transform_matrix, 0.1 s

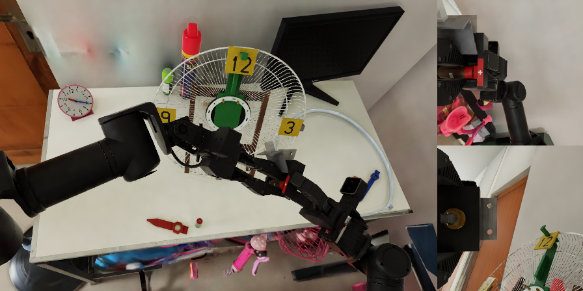R 377 -266 301, 52 73 44, 44 21 -87, 84. L 360 -260 292, -33 -87 -37, -84 45 -31, 17. Camera 158 -11 893, 44 -20 -87, -15 -98 14
right matrix: 0.734 0.443 0.515 0.377 -0.644 0.213 0.734 -0.266 0.215 -0.871 0.442 0.301; gripper: 0.084
left matrix: -0.436 -0.837 -0.330 0.360 -0.204 0.449 -0.870 -0.260 0.876 -0.312 -0.367 0.292; gripper: 0.017

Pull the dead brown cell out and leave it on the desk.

right matrix: 0.733 0.443 0.516 0.377 -0.645 0.213 0.734 -0.266 0.215 -0.871 0.442 0.301; gripper: 0.044
left matrix: -0.436 -0.836 -0.332 0.365 -0.204 0.451 -0.869 -0.246 0.876 -0.311 -0.367 0.299; gripper: 0.000
